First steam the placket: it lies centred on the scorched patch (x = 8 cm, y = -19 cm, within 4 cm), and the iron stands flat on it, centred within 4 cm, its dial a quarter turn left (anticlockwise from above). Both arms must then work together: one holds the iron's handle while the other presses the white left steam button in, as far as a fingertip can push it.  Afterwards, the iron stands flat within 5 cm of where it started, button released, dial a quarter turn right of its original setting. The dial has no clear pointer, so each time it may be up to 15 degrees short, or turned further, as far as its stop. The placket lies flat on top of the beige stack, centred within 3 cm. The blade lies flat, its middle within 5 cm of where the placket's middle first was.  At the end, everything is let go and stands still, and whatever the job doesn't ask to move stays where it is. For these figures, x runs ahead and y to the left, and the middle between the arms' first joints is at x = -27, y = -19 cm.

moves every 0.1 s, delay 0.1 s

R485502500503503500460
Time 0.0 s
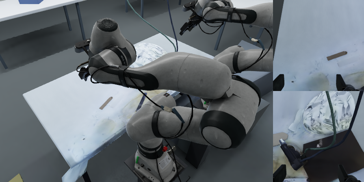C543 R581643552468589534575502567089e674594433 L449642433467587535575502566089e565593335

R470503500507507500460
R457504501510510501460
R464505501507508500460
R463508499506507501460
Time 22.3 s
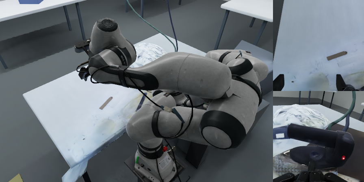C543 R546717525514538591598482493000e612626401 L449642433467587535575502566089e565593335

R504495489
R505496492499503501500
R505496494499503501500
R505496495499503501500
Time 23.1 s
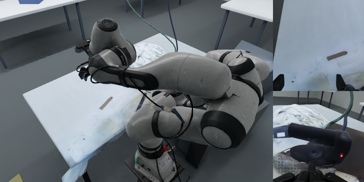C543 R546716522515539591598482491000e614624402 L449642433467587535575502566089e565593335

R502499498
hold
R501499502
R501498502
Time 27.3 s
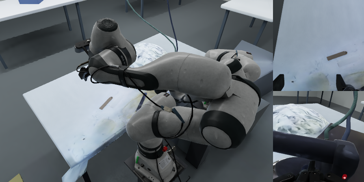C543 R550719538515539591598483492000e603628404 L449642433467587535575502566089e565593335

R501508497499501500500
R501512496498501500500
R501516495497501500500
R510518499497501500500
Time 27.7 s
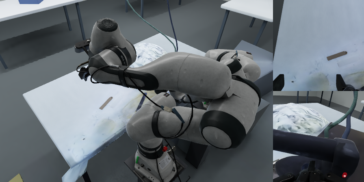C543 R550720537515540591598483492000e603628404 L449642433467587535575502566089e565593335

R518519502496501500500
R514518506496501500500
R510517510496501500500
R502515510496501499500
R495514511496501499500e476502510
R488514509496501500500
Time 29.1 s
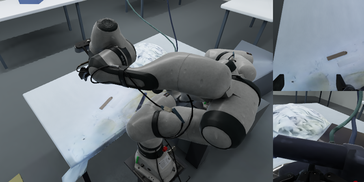C543 R547720541516539590598482490000e599630405 L449642433467587535575502566089e565593335

R518518476496499501500
R524516480496500501500
R528514485496501501500
R527515492496501501500
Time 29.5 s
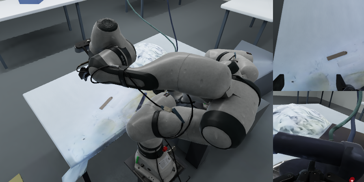C543 R548720539515539591598481492000e602630404 L449642433467587535575502566089e565593335

R525516498495502501500
R518518502495502501500
R513518505495503501500
R504520506495503501500e480498509
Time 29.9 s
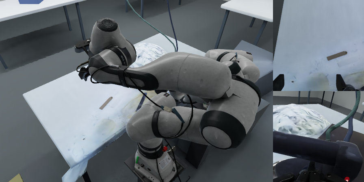C543 R549720539514539591598482493000e603630403 L449642433467587535575502566089e565593335

R497521507495503501500
R490520504496502500500
R482522501496501500500e474502511
R480521497496501500500
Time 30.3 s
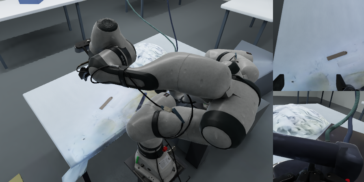C543 R549720540515539591598482492000e602630404 L449642433467587535575502566089e565593335

R479522491495501500500
R484523484495500500500e489497505
R486523479495500501500
R493523476495500501500
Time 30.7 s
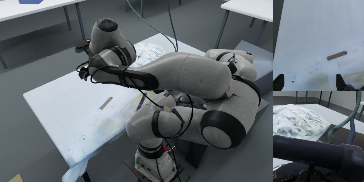C543 R548720541516539591598482490000e600632404 L449642433467587535575502566089e565593335

R500523473495499501500
R508522473495499501500
R515521473495499501500
R520520477495499501500
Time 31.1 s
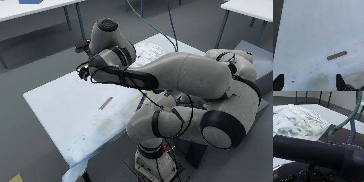C543 R548720540516538591598481491000e601632404 L449642433467587535575502566089e565593335

R524519481495500502500
R523520488494501502500
R522519494494501501500
R516518498494502501500
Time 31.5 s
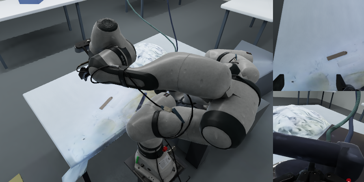C543 R549720540513538592598482493000e603632403 L449642433467587535575502566089e565593335

R511518501494503501500
R503519502494503500500
R495518502494503500500e477494511
R488519501495503500500
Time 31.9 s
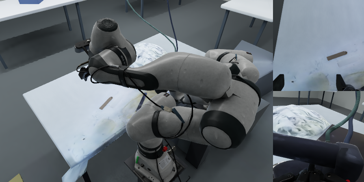C543 R550720540514538591598482493000e603632403 L449642433467587535575502566089e565593335

R482517498495502500500e477495511
R479519493495502501500
R478520488495502501500e482495509
R481520483495502501500
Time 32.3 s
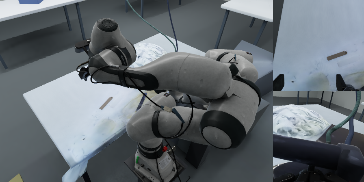C543 R549720541515538591598482492000e601632403 L449642433467587535575502566089e565593335

R486519478495501500500e495490504
R493519475495500500500e501488502
R501518473495500501500
R508517475495499501500
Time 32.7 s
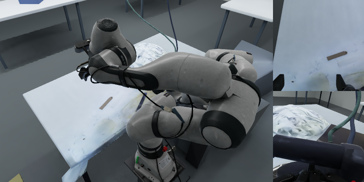C543 R548720541516538591598482490000e601633403 L449642433467587535575502566089e565593335

R514517475495499501500
R516516476495500501500
R519514480494500501500
R521512484494501501500
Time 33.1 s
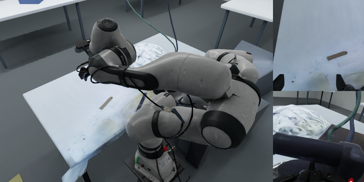C543 R548720539515538591598482492000e603633403 L449642433467587535575502566089e565593335

R522513487494501501500
R522514489494502501500
R520512492495502501500
R518512495495502501500
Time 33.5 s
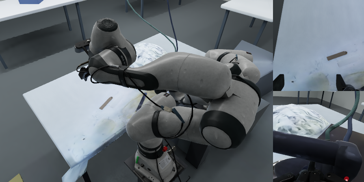C543 R550720539514538591598482492000e604632402 L449642433467587535575502566089e565593335

R517513498495502501500
R516513497495502501500
R514514496495502501500
R514513495495502501500
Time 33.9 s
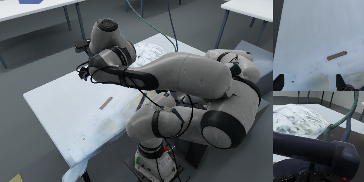C543 R551720539514539591598482493000e604632403 L449642433467587535575502566089e565593335

R514513495495502501500
R500500500500500500500
hold
hold
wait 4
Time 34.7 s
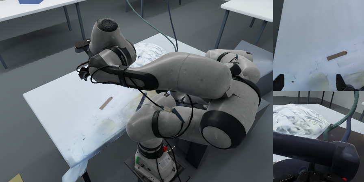C543 R551720540514538591598481493000e604632403 L449642433467587535575502566089e565593335

hold
hold
hold
hold
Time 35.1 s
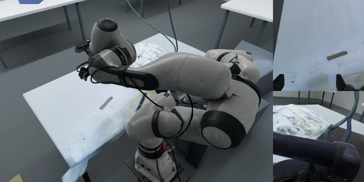C543 R551720540514538592598481493000e604632403 L449642433467587535575502566089e565593335

hold
R501506495497502501500
R502513492495503502500
R498516498495503502500
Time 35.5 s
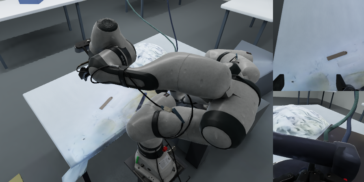C543 R551720540514538591598482492000e603631403 L449642433467587535575502566089e565593335

R494518503495502501500
R487518502495502501500
R480518499495501500500
R477518494496501500500e482502507
